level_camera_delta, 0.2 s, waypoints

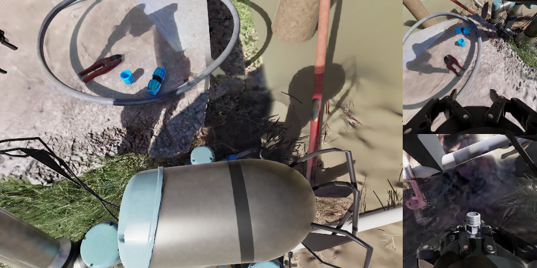R -70 933 174, -1 99 -11, -100 0 8, 39. L -698 472 519, 34 94 8, -17 14 -97, 88. Camera 1033, -10 90 41, 99 11 0

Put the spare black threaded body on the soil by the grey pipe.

R491518481498500500461
